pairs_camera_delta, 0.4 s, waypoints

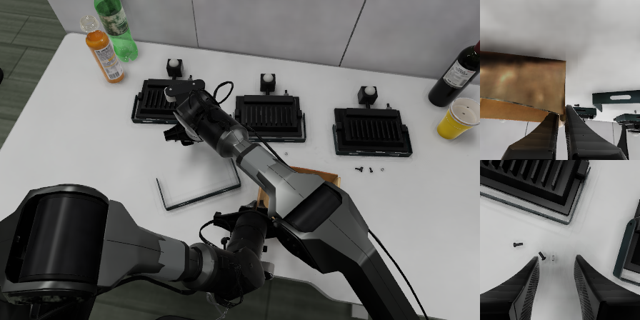R -95 -63 769, -13 7 99, 96 -25 14, 36. L 36 98 685, 18 -32 93, -98 -12 15, 6. Camera 705, 0 -45 -89

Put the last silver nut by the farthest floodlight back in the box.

R: position x=-3 y=+1 z=+3 rotation rx=+0.4 ry=+0.2 rz=+0.1 grip=+1 | L: rotation rx=+0.1 ry=-0.1 rz=+0.0 grip=-3
